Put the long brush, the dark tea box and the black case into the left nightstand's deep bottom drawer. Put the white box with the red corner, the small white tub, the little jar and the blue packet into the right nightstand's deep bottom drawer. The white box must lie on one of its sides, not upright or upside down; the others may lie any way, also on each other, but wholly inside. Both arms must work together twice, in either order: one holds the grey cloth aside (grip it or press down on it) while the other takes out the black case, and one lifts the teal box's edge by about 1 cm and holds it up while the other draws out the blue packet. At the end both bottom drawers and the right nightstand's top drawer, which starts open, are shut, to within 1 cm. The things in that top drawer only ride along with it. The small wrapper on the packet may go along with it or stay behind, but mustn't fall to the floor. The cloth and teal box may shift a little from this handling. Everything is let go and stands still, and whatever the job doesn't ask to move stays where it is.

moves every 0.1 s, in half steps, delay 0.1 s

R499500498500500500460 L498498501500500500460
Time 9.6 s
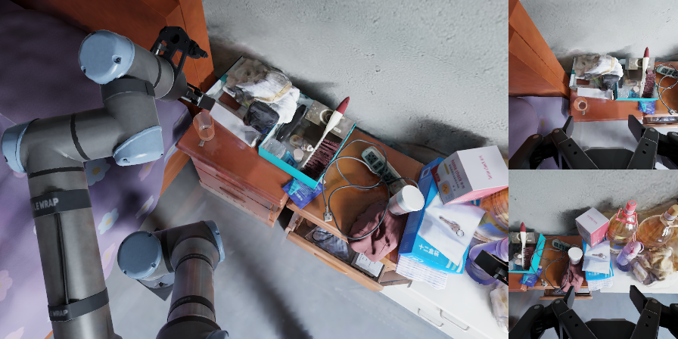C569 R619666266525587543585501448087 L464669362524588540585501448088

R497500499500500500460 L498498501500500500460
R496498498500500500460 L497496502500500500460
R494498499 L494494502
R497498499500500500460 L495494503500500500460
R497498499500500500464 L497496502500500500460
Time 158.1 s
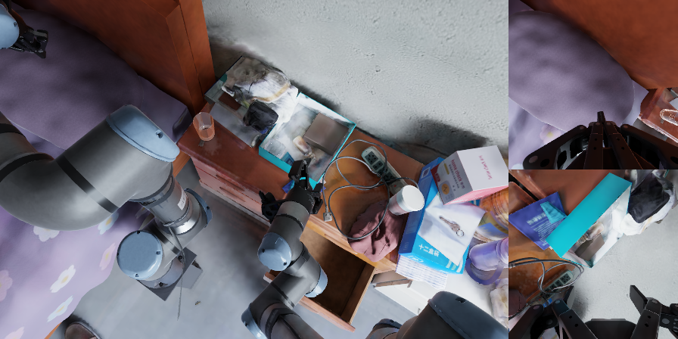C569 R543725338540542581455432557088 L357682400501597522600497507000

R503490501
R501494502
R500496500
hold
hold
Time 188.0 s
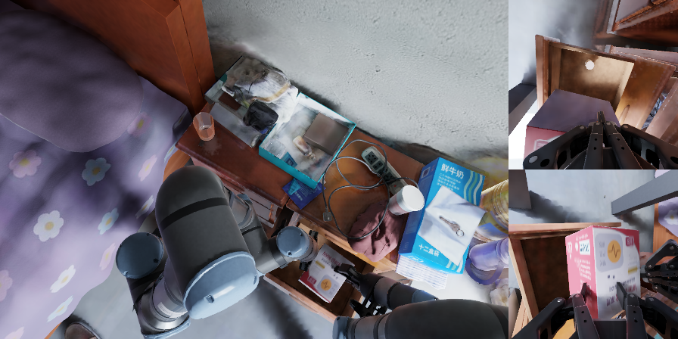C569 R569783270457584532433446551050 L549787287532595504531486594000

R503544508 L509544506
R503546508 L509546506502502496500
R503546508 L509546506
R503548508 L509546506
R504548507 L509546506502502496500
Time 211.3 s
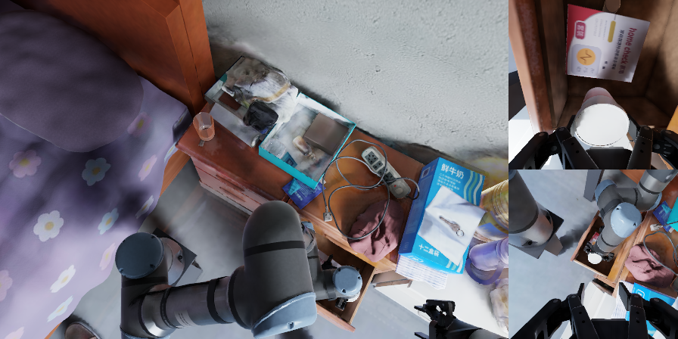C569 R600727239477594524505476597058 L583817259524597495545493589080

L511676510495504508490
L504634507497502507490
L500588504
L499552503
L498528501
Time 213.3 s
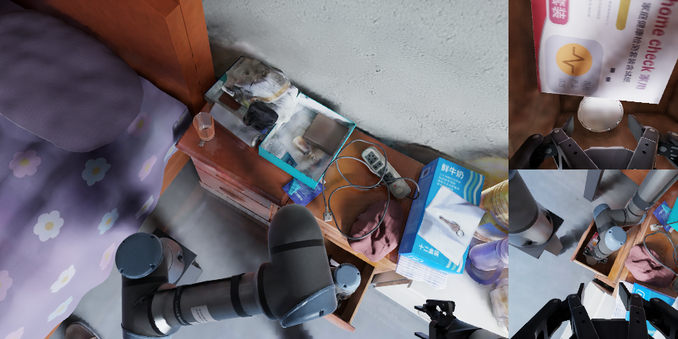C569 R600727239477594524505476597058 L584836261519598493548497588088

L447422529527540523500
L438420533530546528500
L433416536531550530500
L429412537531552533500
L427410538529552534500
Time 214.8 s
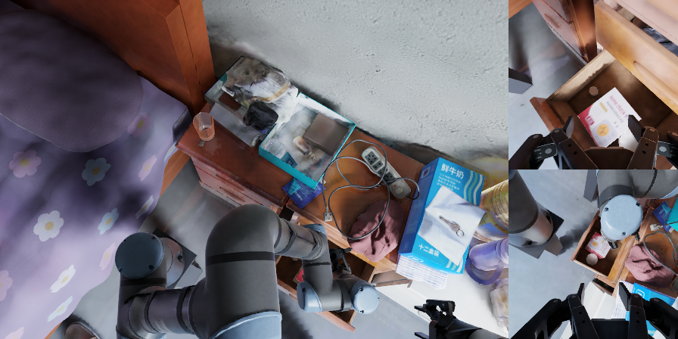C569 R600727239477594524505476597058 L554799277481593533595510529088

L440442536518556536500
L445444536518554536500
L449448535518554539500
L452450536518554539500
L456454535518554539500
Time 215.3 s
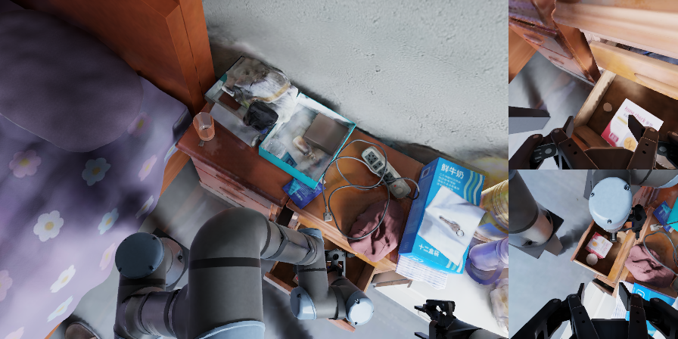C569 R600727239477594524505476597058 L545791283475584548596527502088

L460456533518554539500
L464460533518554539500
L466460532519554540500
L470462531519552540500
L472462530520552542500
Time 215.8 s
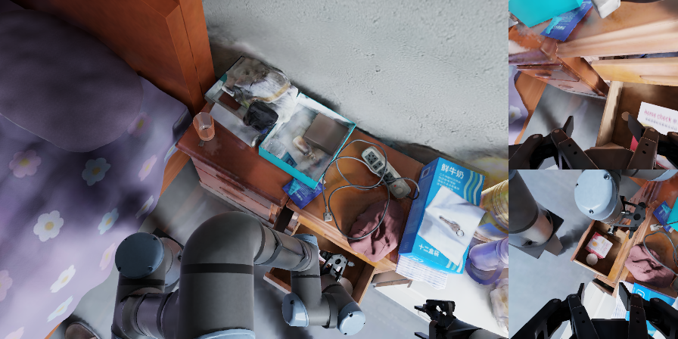C569 R600727239477594524505476597058 L538785288474574562586547480088

L475460528518550543500
L477460527518550543500
L480458525519550545500
L482458524519548545500
L485456521520548546500
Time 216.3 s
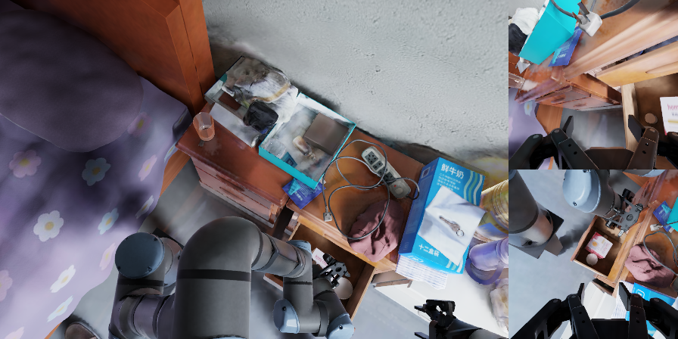C569 R600727239477594524505476597058 L535780293477562575566567465088

L486454519520546546500
L488452518520546546500
L489450517522544548500
L492450513523542547500
L493448512524542549500
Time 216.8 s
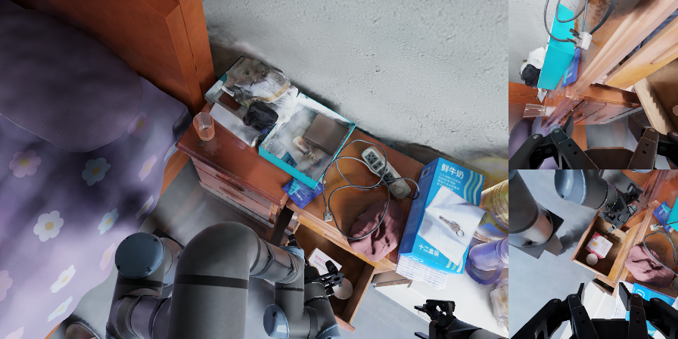C569 R600727239477594524505476597058 L532773296483548586538584460088

L494448509524540549500
L495448508525540550500
L498446504525538550500
L499446503527538552500
L502458499521528539500
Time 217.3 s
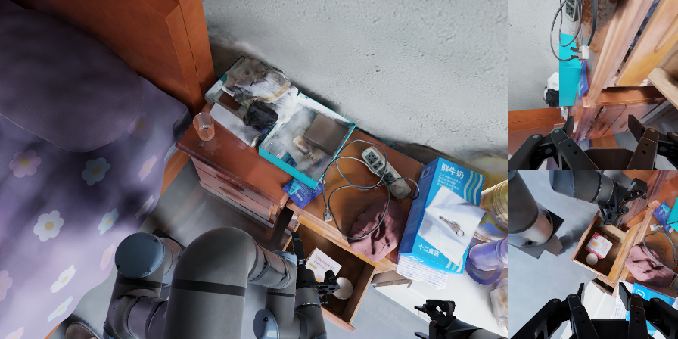C569 R600727239477594524505476597058 L531766297492534594507594467088

L502470499515520526500
L502482499507512515500
L502490499504506507500
L502494499
L502496499
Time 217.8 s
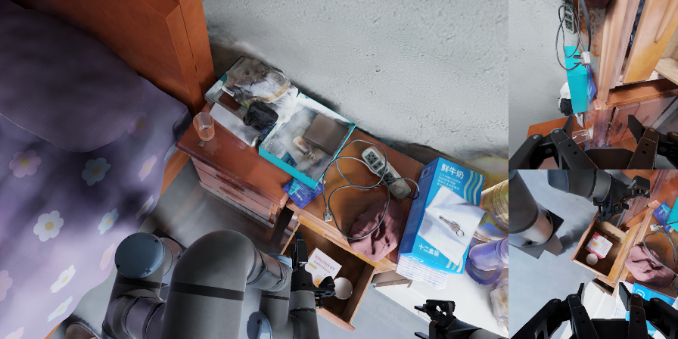C569 R600727239477594524505476597058 L531762297497526596490596474088

L501496497
hold
hold
hold
hold
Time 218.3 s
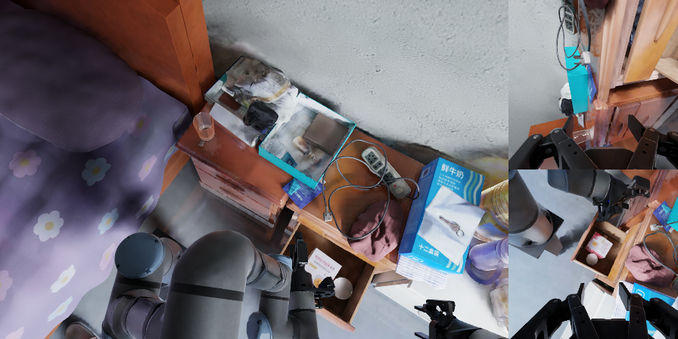C569 R600727239477594524505476597058 L531762297497526597489596474088

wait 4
L498498504
L491492515507498500500
L482482531516498499500
L471472547525498498500
L464462562534500497500
L460454571540504496500
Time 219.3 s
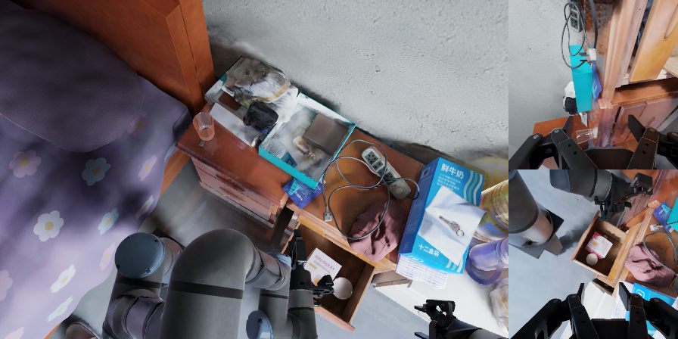C569 R600727239477594524505476597058 L530759300497520598491597480088

L462450577543510493500
L468452576543518493500
L476460573540528496500
L484474563534536497500
L492494553525544498500
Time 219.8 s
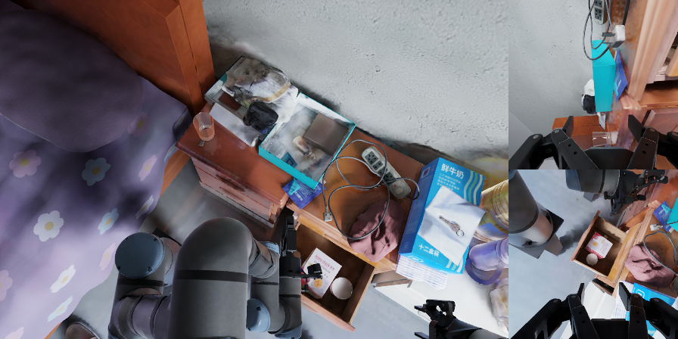C569 R600727239477594524505476597058 L525752311504498600494600502088

L497516543511548498500
L501536531499550498500
L499556520487550499500
L497570509478546500500
L491576501472540501500
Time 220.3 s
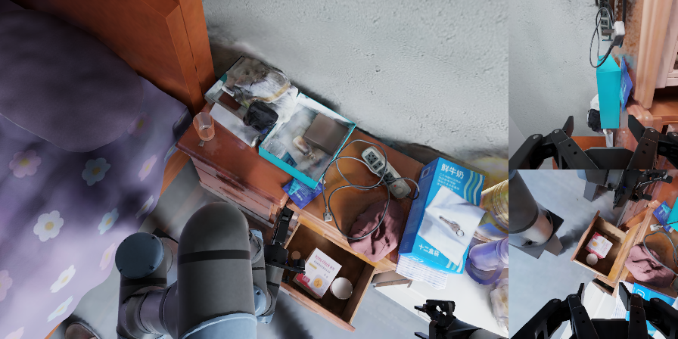C569 R600727239477594524505476597058 L524753317528491596497599510088

L488576496469534501500
L486568493472526501500
L487554492477518501500
L488536493484512501500
L492522495491506501500
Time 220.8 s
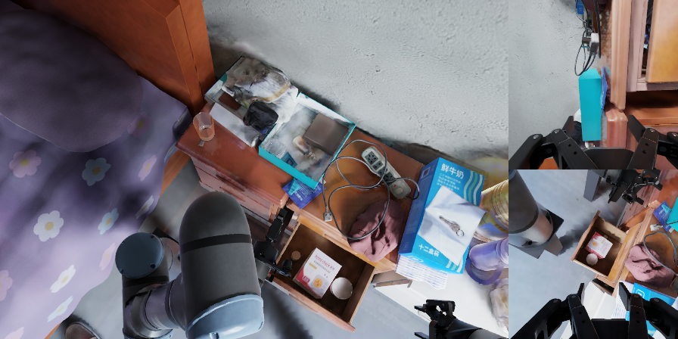C569 R600727239477594524505476597058 L523763317544504590497600497088

L494512499494504502500
L496506500
L497504502
L497502502
hold
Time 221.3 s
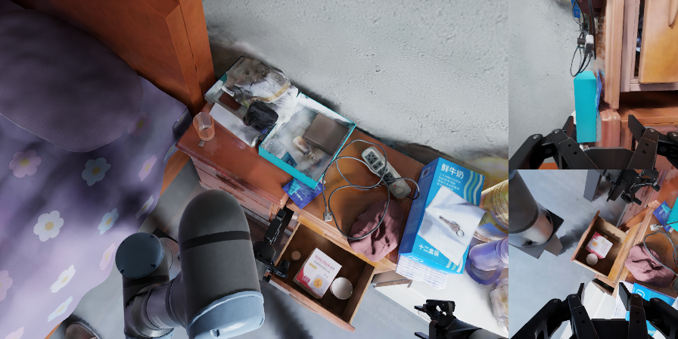C569 R600727239477594524505476597058 L523765316546507588497600494088

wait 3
R500498504
R502494518500502500500
R505490537497504499500
R508482564494508502500
R509478592492512503500
R506474620488516503500
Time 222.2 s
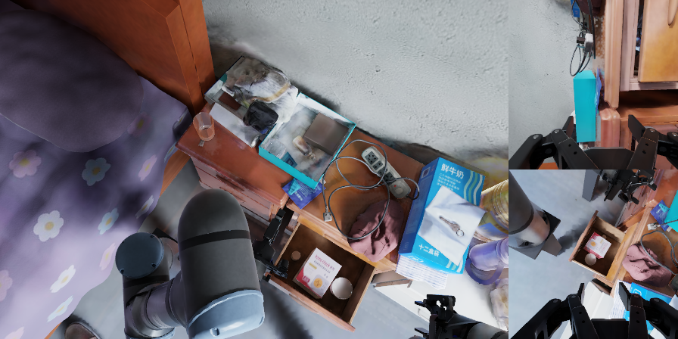C569 R601726243477594524507477597058 L522765317546507588497600493088

R499472649488518503500
R490474676485522503500
R476476702485524503500
R457484724482526502500
R434492740484528501500
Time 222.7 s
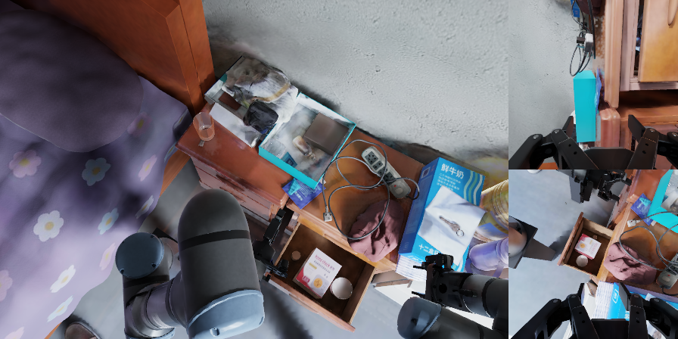C569 R600722266477595519517484597058 L522765317546507588497600493088

R407502753484530501500
R420506697488524500500
R398514699488524500500
R378524701488526500500
R349534715488528500500
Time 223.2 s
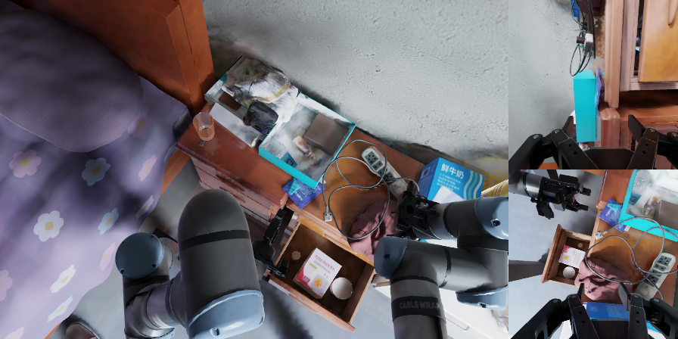C569 R589722299479597515530492595058 L522765317546507588497600493088

R372530671492522498500
R352538669492522498500
R335548664492524498500
R311556665492524498500
R347548628494520499500
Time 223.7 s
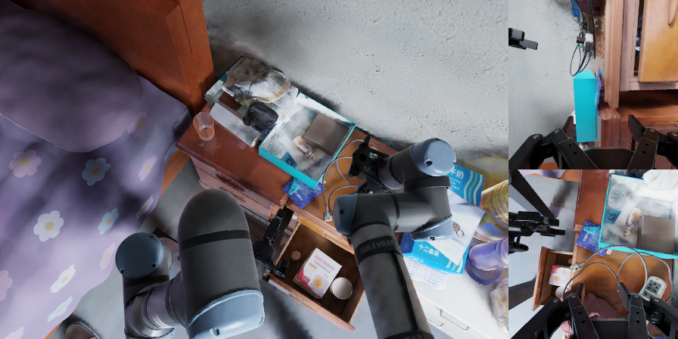C569 R567727327481597512542497591058 L522765317546507588497600493088

R339552619494520499500
R339554604496518500500
R335556598497518499500
R340556584497518499500
R361548569497514499500
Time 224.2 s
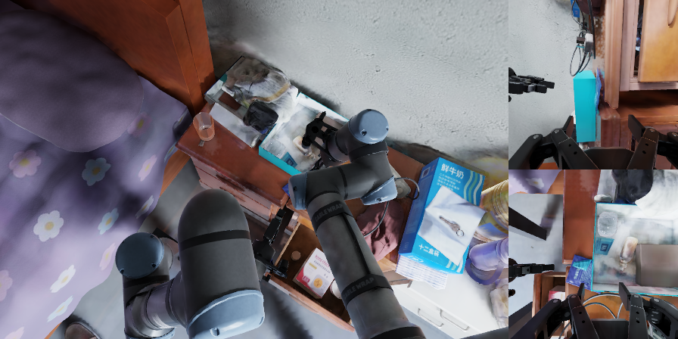C569 R543735345482598511551499586058 L522765317546507588497600493088

R394538550497512499500
R431524530500508500500
R460514519
R479508509
R490504507
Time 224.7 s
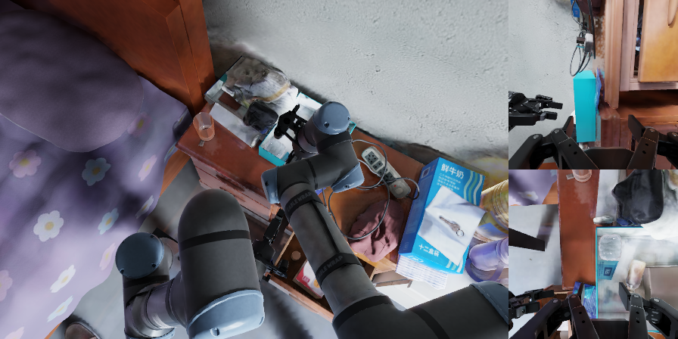C569 R528740352483598512556500583058 L522765317546507588497600493088

R495502503
hold
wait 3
R493532504
R480590506500498500500
R473620506
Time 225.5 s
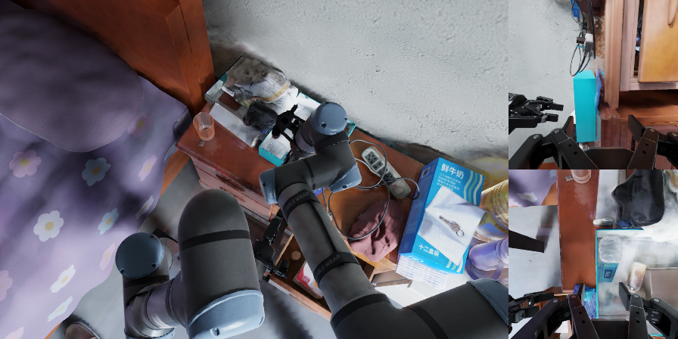C569 R527741353483598512556500583058 L522765317546507588497600493088

R478608502
R483578499
R492546498
R496524498
R499512498
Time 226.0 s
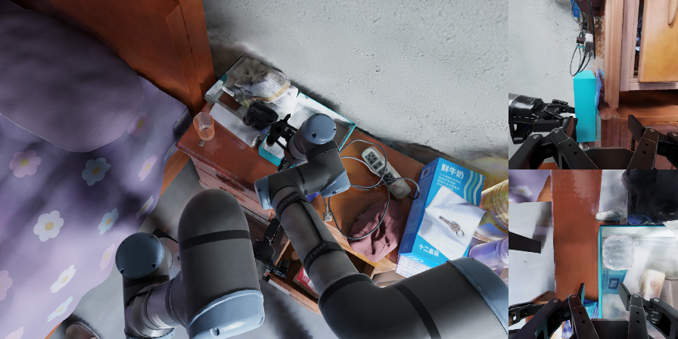C569 R524754353483598512556500583058 L522765317546507588497600493088

R501506497
hold
hold
hold
hold
R500500500500500500460 L500500500500500500460
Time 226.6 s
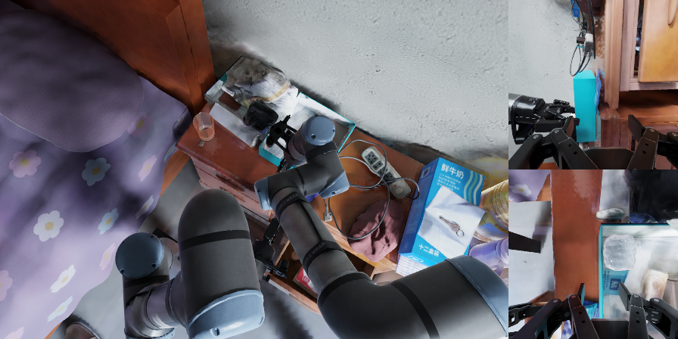C569 R523756353483598512556500583058 L522765317546507588497600493088

R500500500500500500460 L500500500500500500460
R500500500500500500460 L500500500500500500460
hold
R500500500500500500460 L500500500500500500460
R500500500500500500467 L500500500500500500460
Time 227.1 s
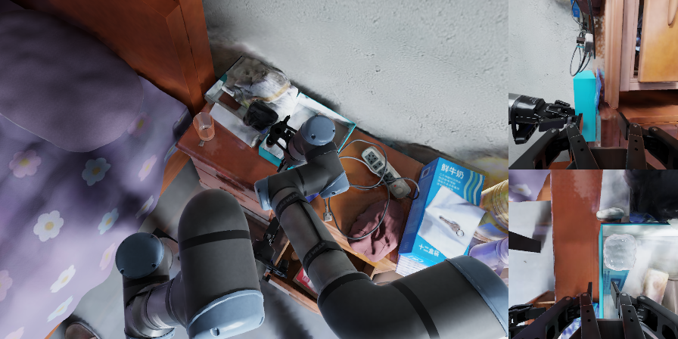C569 R523756353483598512556500583026 L522765317546507588497600493054

R500500500500500500481 L500500500500500500469
R500498500500500500481 L500500500500500500469
R500498500500500500488 L500500500500500500479
L500500500500500500493
hold
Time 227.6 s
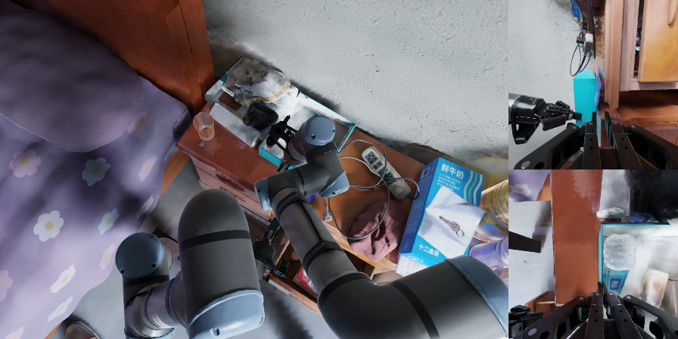C569 R524756353483598512556500583004 L522765317546507588497600493017

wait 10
L516502525
L541504578
L554504608
L546504597
L531502570
L517502541
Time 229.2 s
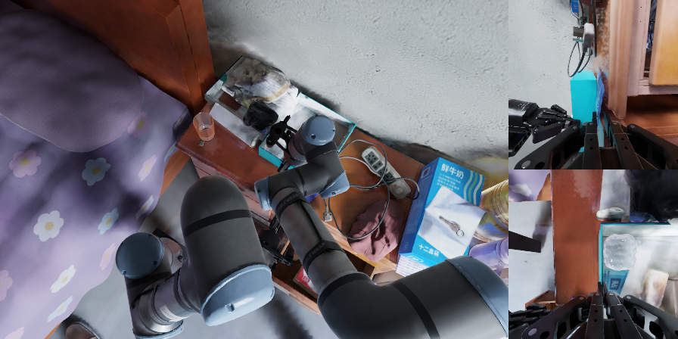C569 R524756353483598512556500583004 L528766326546507588497600493016

L509502521
L504502509
L500500504
hold
hold
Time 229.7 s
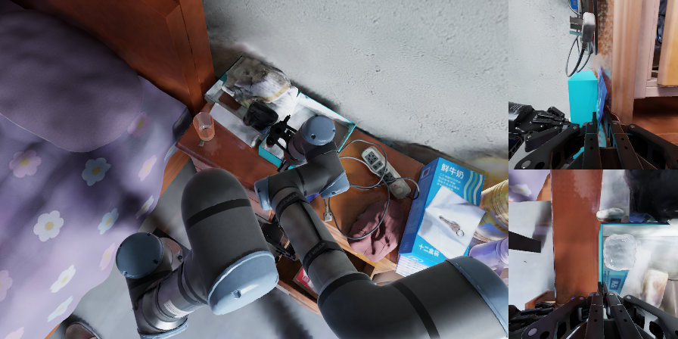C569 R524755353483598512556500583004 L529766330546507588497600493016

hold
hold
L500500500500500500484
L500500500502500499484
L500500500502500499484
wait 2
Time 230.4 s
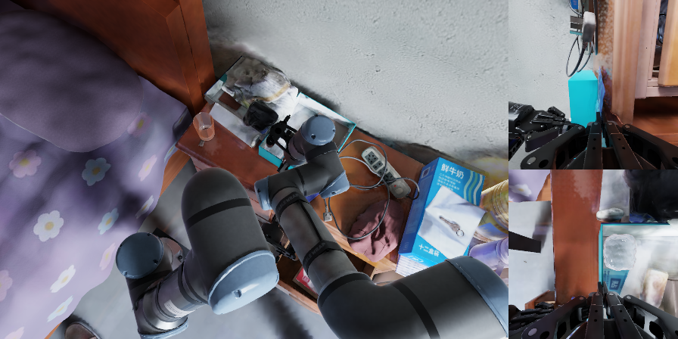C569 R524755353483598512556500583004 L529766330546507588497600494003

hold
hold
hold
hold
hold
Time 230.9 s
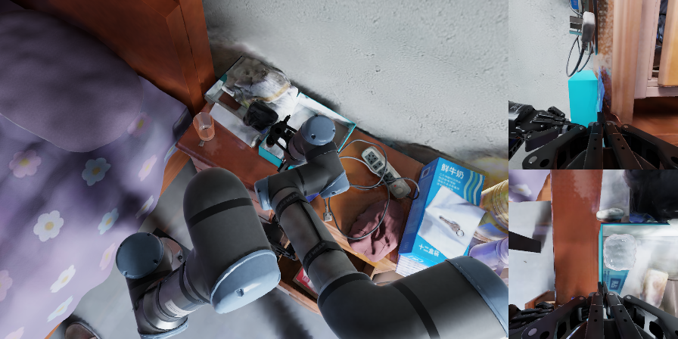C569 R524755353483598512556500583004 L529766330546507589497600494001

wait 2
R500498500
R500496500498500501497 L500498500
R501494502
R501494502
R501494502497500502497
R501492502
R501492502 L500496500
R501492502497500502497 L500496500
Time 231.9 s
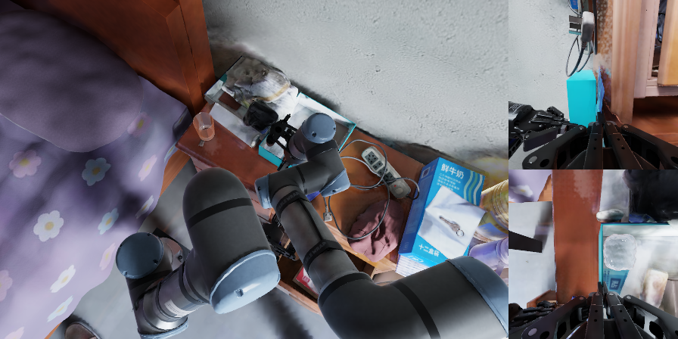C569 R523755353482598511556501583004 L529766330546507589497600494001

R502492503 L500496500
R501494502
R502494503497500502497
R502494503 L502498499
R502494503 L502498499
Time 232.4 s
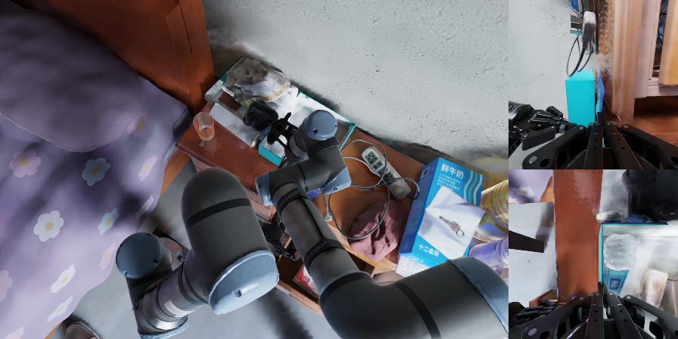C569 R524753353482598509556503583004 L529766330546507589497600494001

R501494502497500502497 L502498499
R501496502
hold
hold
hold
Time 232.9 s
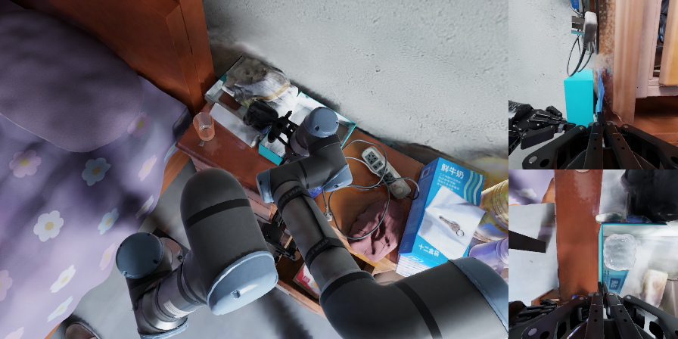C569 R524752354481598508556504583004 L529765330546507589497600494001

hold
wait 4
L495500489
L484500453498504501499
L464500404498508501499
L438498357498512501499
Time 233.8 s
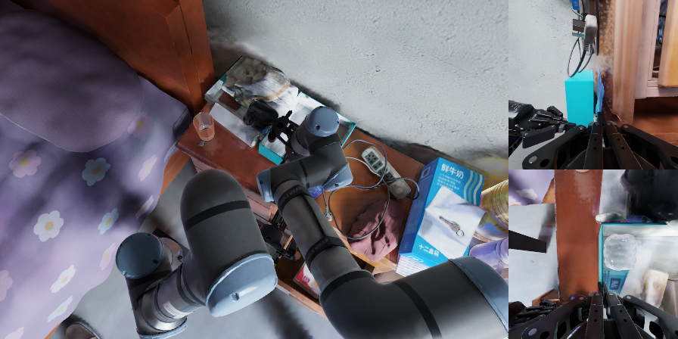C569 R524752354480598508555505583004 L529765328546507588497600494001

L411494326498516501499
L386490317500518500499
L373486330500518500499
L374484357502518499499
L395486397502514499499
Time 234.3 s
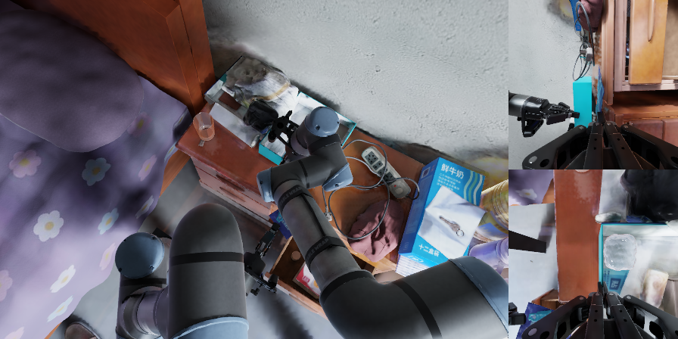C569 R524752354480598508555505583004 L516765304553508584496600494001

L427490435502510499499
L456494464
L475496483
L488498493
L493498497
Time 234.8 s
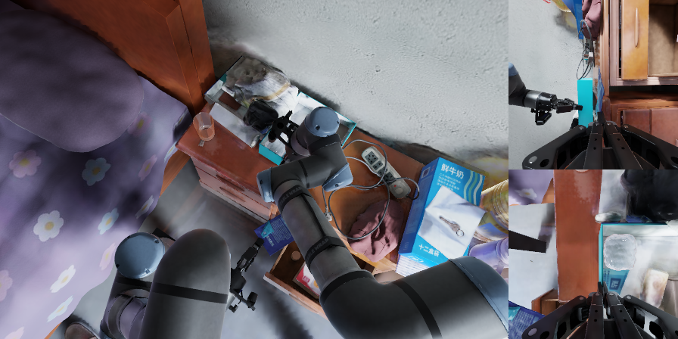C569 R524753354481598508556505583004 L505763293558507582496600494001

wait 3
R500502500
R499504498
R499506498502500499497
R499508498
R499510498503500498497
R499510498
R500508500
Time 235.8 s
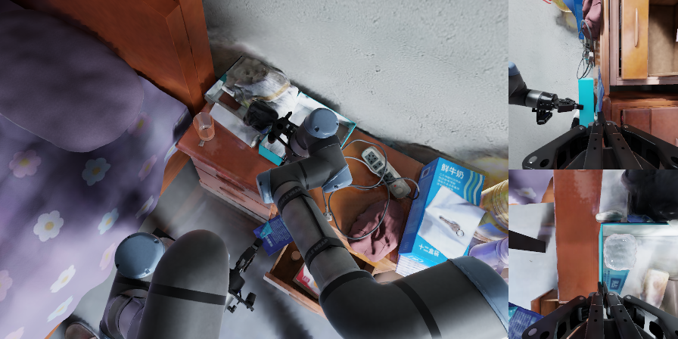C569 R524753353481598508556504583004 L505763293558507581496600495001

R500508500503500498497
R500508500
R500508500505500497497
R500508500
R500508500
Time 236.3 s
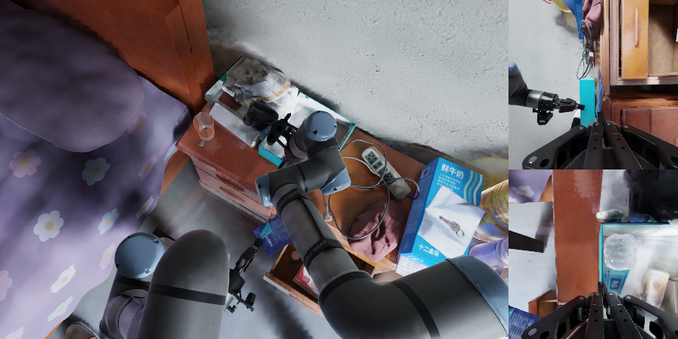C569 R524755353482598510556502583004 L505763293558507581496600495001

R500508500
R500506500
hold
hold
hold
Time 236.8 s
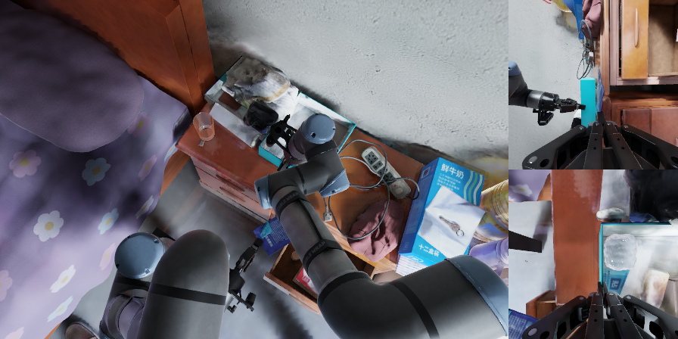C569 R523755353483598511556501583004 L505763293558507581496600495001

hold
hold
R500500500502500499537
R500500500502500499537
R502486499502500499537
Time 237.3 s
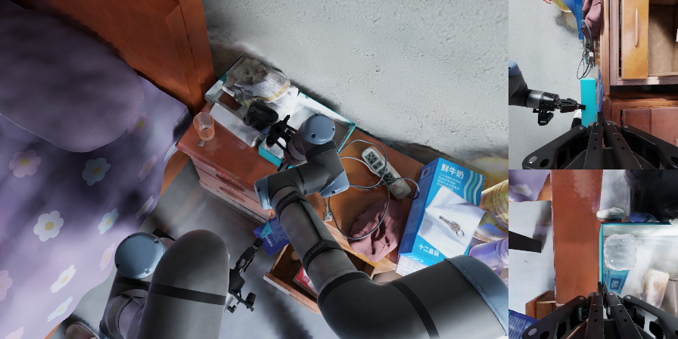C569 R523756353483598511556500583004 L505763293558507581496600495001

R505472497500500500537
R511434491500500500528
R516402485500500500513
R533370469
R549352454
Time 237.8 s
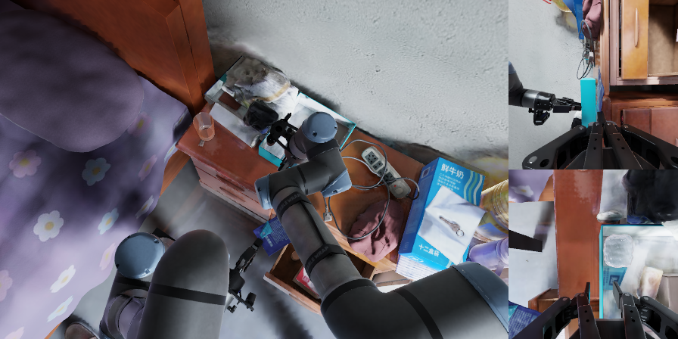C569 R524750352483598511556500583040 L505763293558507581496600495001

R569354429
R559388440
R571398423
R581406412
R594402399
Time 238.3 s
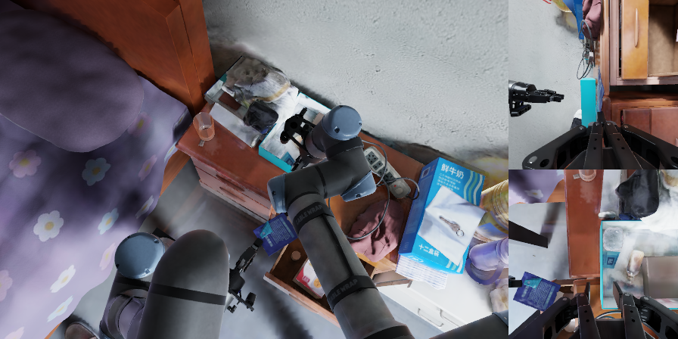C569 R533731344484598512556499583040 L505763293558507581496600495001

R604398388
R581422412
R583420408
R586418404
R595408393
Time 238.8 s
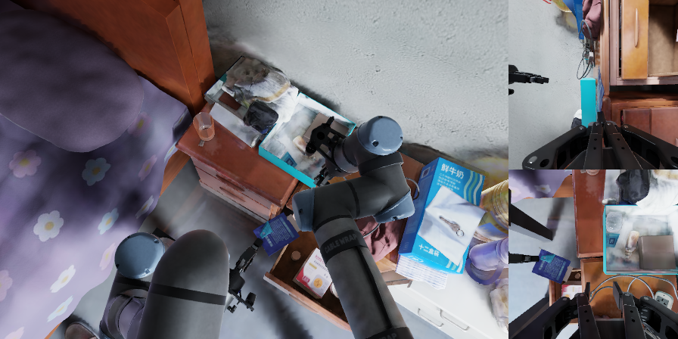C569 R547717330484598512556499583040 L505763293558507581496600495001

R604400385
R582422409
R584420405
R576428415
R574430416
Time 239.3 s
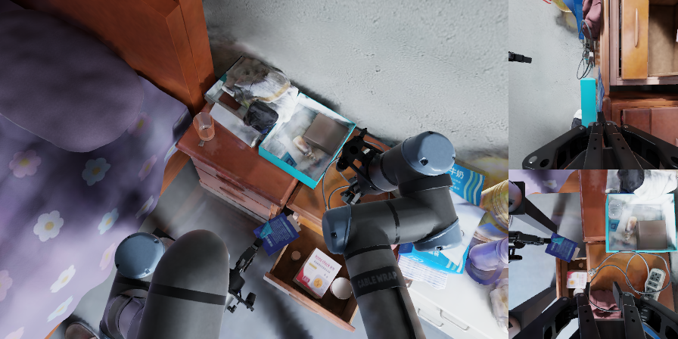C569 R560705315484598512556499583040 L505763293558507581496600495001

R554446436
R535462458
R520476475
R508486487
R503492493
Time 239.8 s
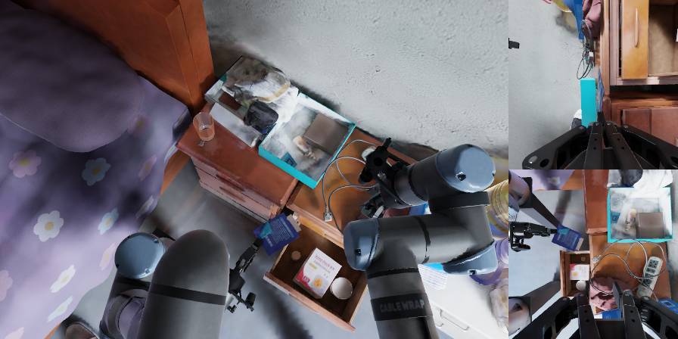C569 R568698306484598512556500583040 L505763293558507581496600495001

R502494496
R501496497
R501496497
R499496498
R499496498
R499496498
R499496498
R499496498
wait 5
